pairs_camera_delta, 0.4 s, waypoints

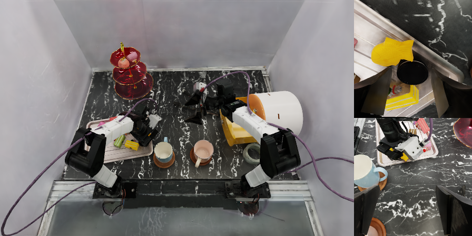R 45 -32 882, -97 9 22, 5 -83 55, 86. L -174 117 1020, 19 34 92, 74 57 -36, 59. Camera 953, -2 -51 -86

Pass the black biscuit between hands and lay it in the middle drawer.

R: position x=-14 y=-6 z=-34 rotation rx=+1.5 ry=-15.8 rz=+1.0 grip=+1 | L: position x=+0 y=-2 z=+0 rotation rx=+0.4 ry=+0.0 rz=+0.3 grip=+1
